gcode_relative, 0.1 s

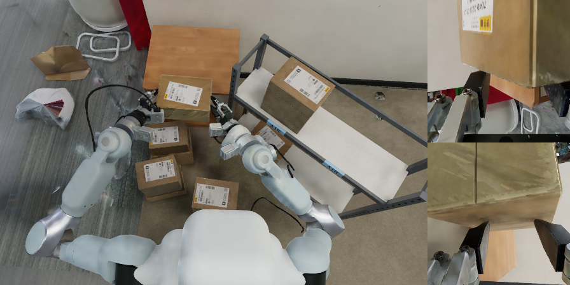R 562 37 539, 82 52 -24, 29 -2 96, 47. L 583 240 544, 83 -30 -47, -49 2 -87, 47. Camera 46 26 1519, 34 0 -94, 3 -100 1

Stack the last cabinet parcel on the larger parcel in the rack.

T1 G91 G1 X-20.1 Y-15.5 Z-12.2 A0.4 B0.1 C-0.5 S47.3
T2 G91 G1 X-13.6 Y-16.1 Z-12.8 A-0.3 B-0.2 C-2.2 S46.3
